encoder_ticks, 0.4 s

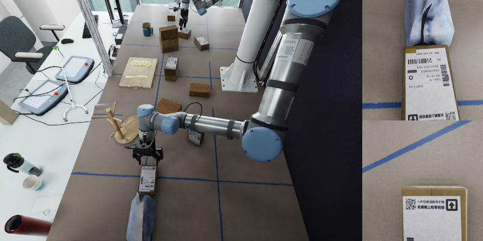R joints 59 -98 93 -43 130 72, 440 -584 67, 9 21 -97, -36 -90 -23, 88. L joints -65 -102 -81 -96 -105 -117, 576 757 79, 0 48 -88, 100 -1 0, 87. Camera 408 1111 1003, 1 -57 -82, -100 -3 1
2716,931,3107,1562,3532,2868,88,1313,891,1127,959,857,722,87

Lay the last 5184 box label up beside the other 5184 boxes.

2691,946,3106,1520,3506,2866,88,1313,891,1127,959,857,722,88
